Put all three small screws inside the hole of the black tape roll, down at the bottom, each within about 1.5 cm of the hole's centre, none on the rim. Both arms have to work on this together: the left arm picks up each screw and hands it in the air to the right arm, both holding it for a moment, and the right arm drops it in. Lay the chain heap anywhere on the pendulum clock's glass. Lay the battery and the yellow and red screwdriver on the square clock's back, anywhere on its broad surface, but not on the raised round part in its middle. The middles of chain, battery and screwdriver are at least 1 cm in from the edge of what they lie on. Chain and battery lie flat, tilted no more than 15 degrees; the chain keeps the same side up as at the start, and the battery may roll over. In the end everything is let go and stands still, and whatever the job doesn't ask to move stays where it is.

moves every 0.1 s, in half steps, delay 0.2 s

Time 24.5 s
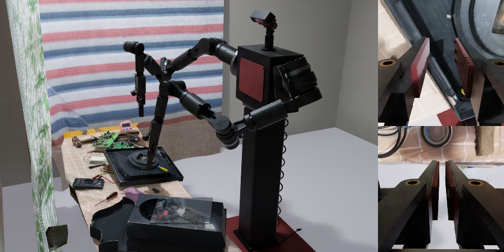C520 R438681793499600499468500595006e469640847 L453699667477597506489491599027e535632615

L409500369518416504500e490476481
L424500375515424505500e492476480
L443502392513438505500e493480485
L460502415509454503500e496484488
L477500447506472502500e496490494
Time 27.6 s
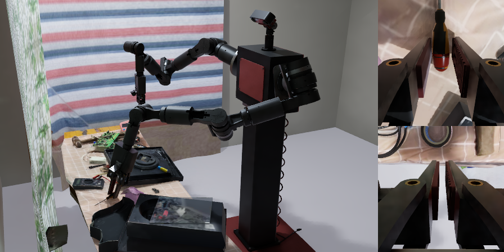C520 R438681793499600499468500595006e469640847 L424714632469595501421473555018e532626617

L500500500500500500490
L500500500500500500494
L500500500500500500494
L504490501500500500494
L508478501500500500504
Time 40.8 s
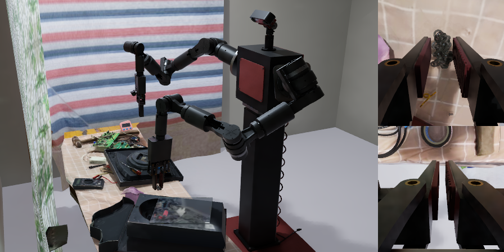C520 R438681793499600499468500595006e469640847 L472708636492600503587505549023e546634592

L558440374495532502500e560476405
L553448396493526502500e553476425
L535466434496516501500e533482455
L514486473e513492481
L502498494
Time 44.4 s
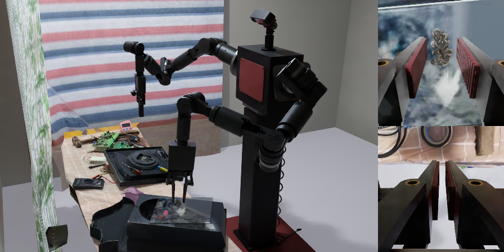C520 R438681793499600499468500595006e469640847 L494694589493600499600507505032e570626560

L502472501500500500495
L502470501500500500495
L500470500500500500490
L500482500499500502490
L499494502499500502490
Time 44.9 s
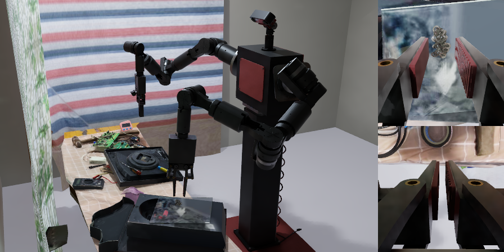C520 R438681793499600499468500595006e469640847 L494688589493600499600507505026e569624560

L500498500500500500492
L500500500500500500495
hold
hold
hold
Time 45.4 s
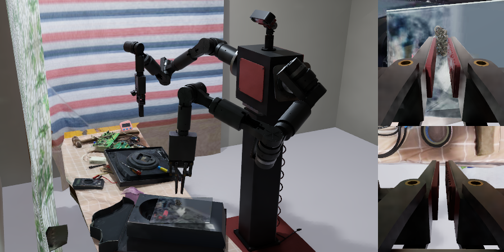C520 R438681793499600499468500595006e469640847 L494686589493600499600507505012e567623561

L483506517500510500500e483502513
L448520560496534501500e448508538
L421528595492552504500e422508561
L433520586492544504500e435506555
L468506542497518503500e471502528
L491500512
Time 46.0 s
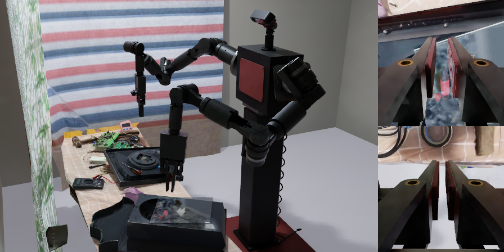C520 R438681793499600499468500595006e469640847 L482691604490600497597509476012e559624567

hold
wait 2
L482528519500510500500e490508516
L445588563496534501500e466526552
L423630595492552504500e451538582
L441606581492542504500e464532570
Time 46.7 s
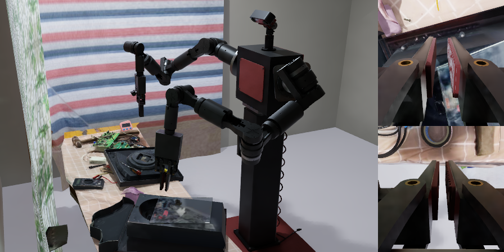C520 R438681793499600499468500595006e469640847 L476698609489599497593509463012e554626573

L475552540496518501500e483516536
L496510511
hold
hold
hold
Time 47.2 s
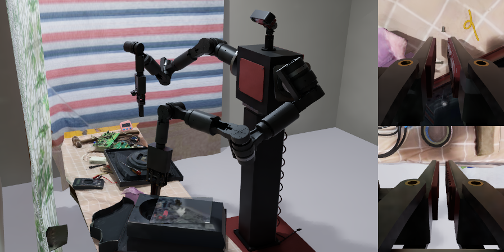C520 R438681793499600499468500595006e469640847 L468712620487599496584509446012e548631583

L501512503500498500500e504506501
L508532507500494500500e507516505
L510534508500494500500e509516503
L509520505e506510502
L502506501
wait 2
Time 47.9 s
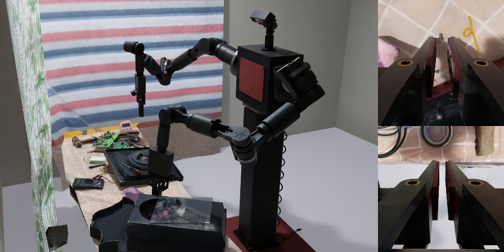C520 R438681793499600499468500595006e469640847 L469717621487599495585509449012e549633584

hold
hold
L498504499e503506503
L497510497e505516508
L497512497e507518511
L500508500e504512506
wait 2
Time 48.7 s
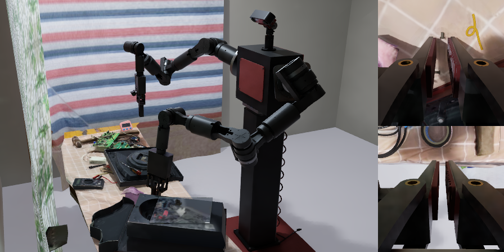C520 R438681793499600499468500595006e469640847 L468719621487599495585509449012e550636586

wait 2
L501502498e502504501
L501508498e507512505
L501512498e506514506
L502508501e505510504
hold
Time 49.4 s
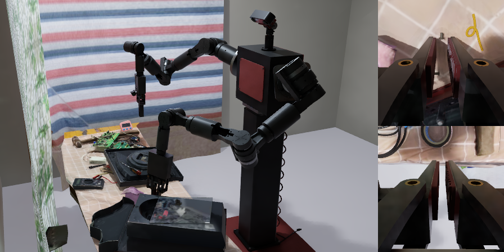C520 R438681793499600499468500595006e469640847 L468720620487599495586509449012e550637586

hold
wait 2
L500500500500500500495
L500500500500500500495
L500500500500500500495
L500500500500500500495
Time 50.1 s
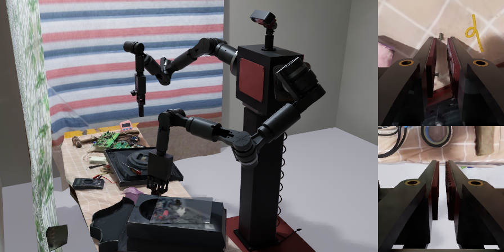C520 R438681793499600499468500595006e469640847 L469720620487599495586509449006e551638587

L500500500500500500495
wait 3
L500494500500500500506
L500486500
L499478502
L498472506
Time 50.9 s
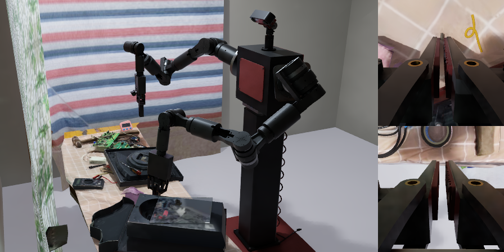C520 R438681793499600499468500595006e469640847 L469720620487599495586508449004e550637587

L497468508
L498470506
L497482503
L497494501
hold
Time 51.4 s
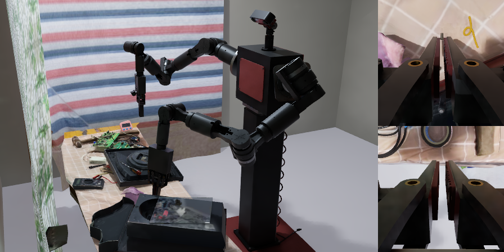C520 R438681793499600499468500595006e469640847 L469713621487599495585509449004e549636587

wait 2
L501512498
L501522496
L502526494
L501524492
L499516496
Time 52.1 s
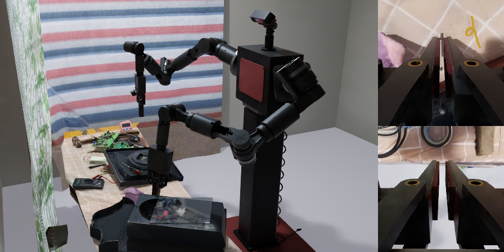C520 R438681793499600499468500595006e469640847 L469716621487599496586509449004e550636587

L501514498
L500516500
L500510500500500500514
L502504501500500500511
L501500498500500500508
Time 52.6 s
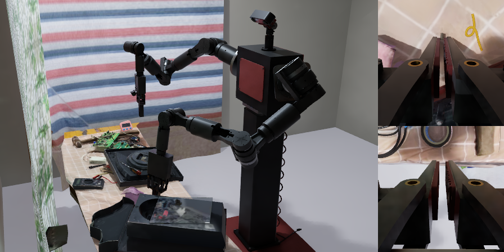C520 R438681793499600499468500595006e469640847 L469720620487599496586509449008e551637587

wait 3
L500490500
L500478500
L498474495
L495472492
L496482494
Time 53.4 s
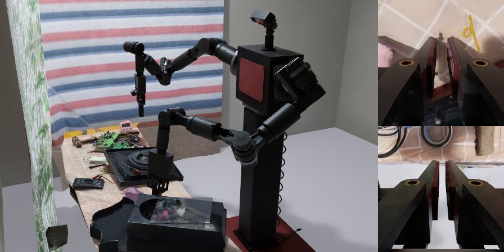C520 R438681793499600499468500595006e469640847 L469717620487599495586509449012e550637586

L497484497
L498480499
L500486500
L500494500
hold
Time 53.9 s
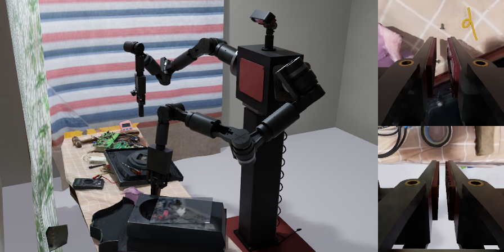C520 R438681793499600499468500595006e469640847 L468713619487599495585509449012e550635586

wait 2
L501512503500504500500e504504499
L507532509500510500500e508512501
L509536510500510500500e510514502
L507520505e506508502
L502504501
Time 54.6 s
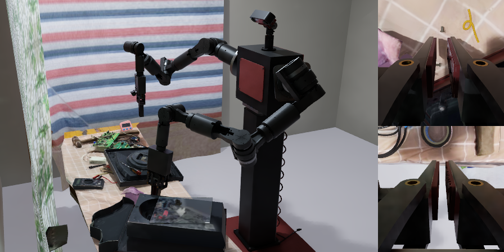C520 R438681793499600499468500595006e469640847 L469716620487599496583509445012e550636586

hold
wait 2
L497504501e500506506
L496510501e502516513
L497510503e503518516
L501508503e503510510
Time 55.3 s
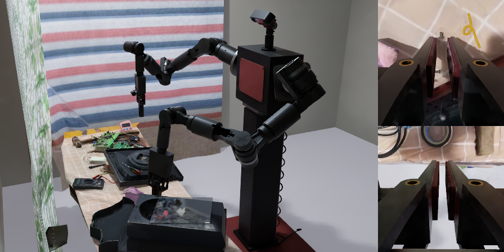C520 R438681793499600499468500595006e469640847 L469718621486599496582509444012e551638586

hold
hold
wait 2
L501502498e501504503
L501508496e506512506
L503510497e506514506
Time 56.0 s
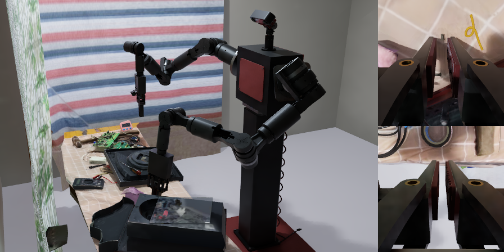C520 R438681793499600499468500595006e469640847 L469719621486599496582509444012e552640588

L503508499e503508503
hold
hold
hold
hold
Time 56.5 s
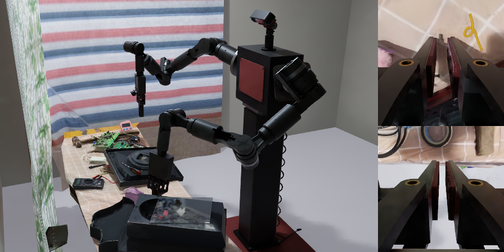C520 R438681793499600499468500595006e469640847 L469720620486599496582509444012e552641589

L500500500500500500495
L500500500500500500495
L500500500500500500495
L497500501500500500495
hold
hold
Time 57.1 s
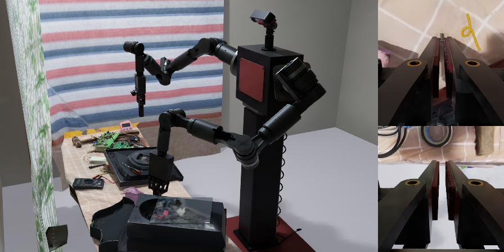C520 R438681793499600499468500595006e469640847 L469720620487599496582509444004e552641589

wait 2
L499492502500500500506
L499486502
L501478503
L498472506
L497470508
L497470508
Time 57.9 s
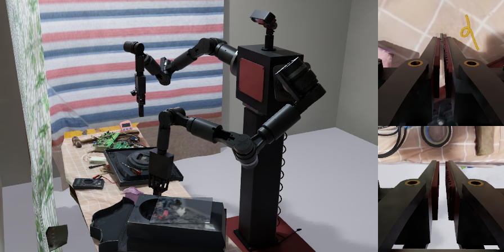C520 R438681793499600499468500595006e469640847 L470717621487599496582508444004e551641589

L498482506
L499494502
hold
hold
hold
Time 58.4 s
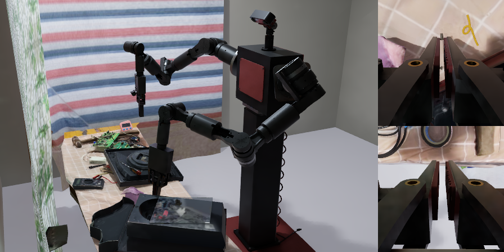C520 R438681793499600499468500595006e469640847 L469713621487599496582508444004e550640589

hold
L499510497
L499522496
L501526496
L502524494
L501516496
L501514498
L500514500
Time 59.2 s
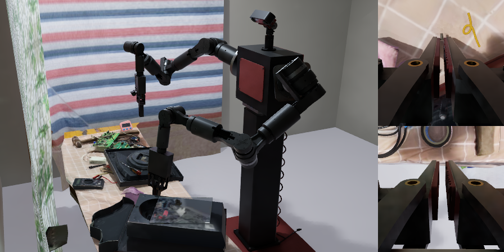C520 R438681793499600499468500595006e469640847 L469718620487599496583509444004e552641589

L500510500500500500514
L500504500500502500511
L500500500500502500508
hold
hold
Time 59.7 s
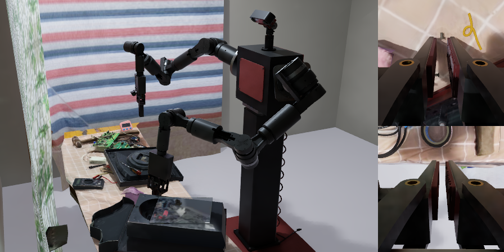C520 R438681793499600499468500595006e469640847 L469719620487599496582509444012e552641589

hold
L500490500
L500478500
L497474497
L494472494
L494482494
L497484497
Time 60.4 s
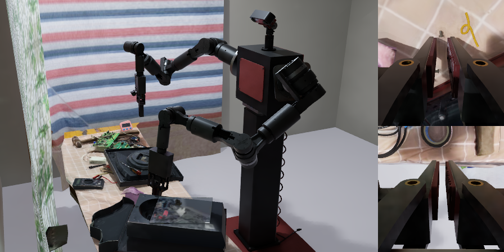C520 R438681793499600499468500595006e469640847 L469716620487599496582508444012e551640588

L500480500
L498486499
L497494501
hold
hold
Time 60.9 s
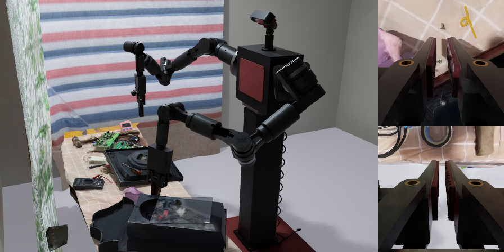C520 R438681793499600499468500595006e469640847 L469713619487599496582508443012e551639588

hold
L503510503500496500500e504506501
L507532509500490500500e508516507
L507536511502490501500e510518508
L506522506e507512505
L502506501
hold
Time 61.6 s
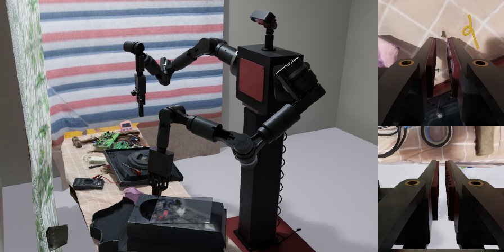C520 R438681793499600499468500595006e469640847 L470717621487599496585509448012e552641589

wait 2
L501504498e501506504
L499510497e504514512
L501512498e505516515
L502508501e503510510
hold
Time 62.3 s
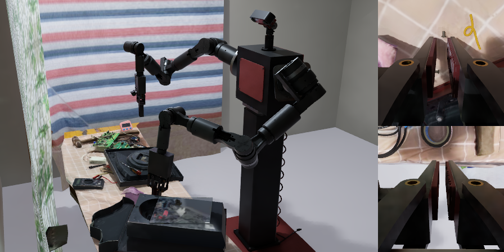C520 R438681793499600499468500595006e469640847 L469718620486599496585510448012e552643590

hold
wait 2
L500502500e501504504
L503508499e505512510
L503512499e505512508
L503508499e502508505
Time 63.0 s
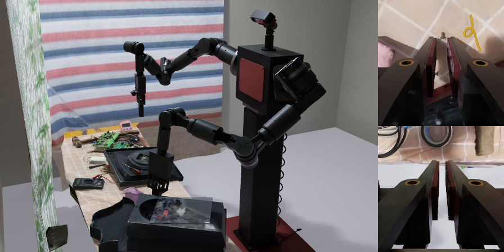C520 R438681793499600499468500595006e469640847 L469719620486599496585510448012e553644591

hold
hold
hold
hold
L500500500498500499495
L500500500498500499495
